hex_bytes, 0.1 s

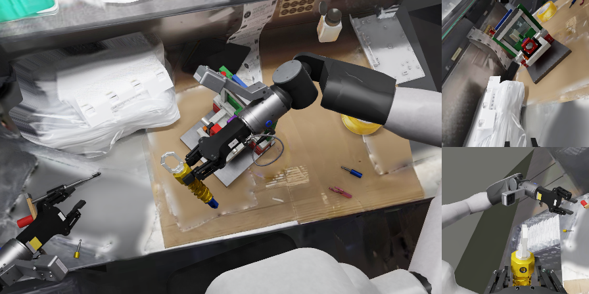R -61 799 206, -76 21 -61, -32 69 64, 32. L -312 935 183, 52 38 77, 38 71 -60, 31. Camera 1099, 0 95 30, 100 0 0

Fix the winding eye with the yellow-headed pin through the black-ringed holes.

800800800800800800FFF73D8C67778B382A654942
